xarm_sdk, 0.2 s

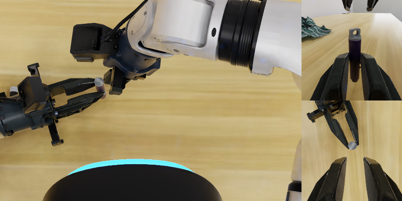R 260 45 126, 3 36 -93, 100 -8 0, 20. L 256 70 69, 33 -95 1, -95 -33 1, 13. Camera 0 1 842, 30 -1 -95, 1 -100 1
right.set_servo_cartesian([260.5, 44.6, 125.7, -180.0, -21.4, 85.5])
right.set_gripper_position(198)
left.set_servo_cartesian([256.0, 69.7, 68.8, 48.7, -89.5, 60.4])
left.set_gripper_position(127)

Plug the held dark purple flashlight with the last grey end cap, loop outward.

right.set_servo_cartesian([253.5, 12.1, 121.6, -179.5, -21.4, 86.1])
right.set_gripper_position(197)
left.set_servo_cartesian([256.4, 73.9, 69.4, 212.3, -85.2, -106.5])
left.set_gripper_position(0)
